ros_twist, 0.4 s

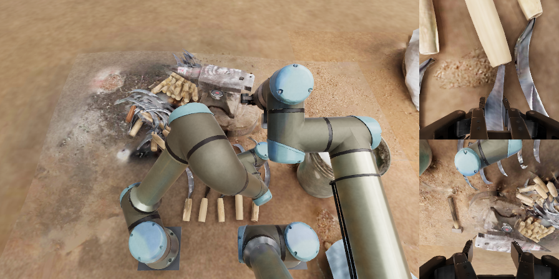R 396 -114 640, 57 0 -82, 0 100 0, 57. L 355 -135 87, 3 14 -99, 35 93 14, 25. Camera -87 48 1197, 52 0 -86, -1 -100 0

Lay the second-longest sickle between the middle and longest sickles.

right_twist: {linear: {x: 0.000, y: 0.000, z: 0.000}, angular: {x: 0.00, y: 0.00, z: 0.00}}
right_gripper: {position: 0.058}
left_twist: {linear: {x: 0.001, y: 0.001, z: -0.025}, angular: {x: -0.04, y: 0.00, z: 0.00}}
left_gripper: {position: 0.005}
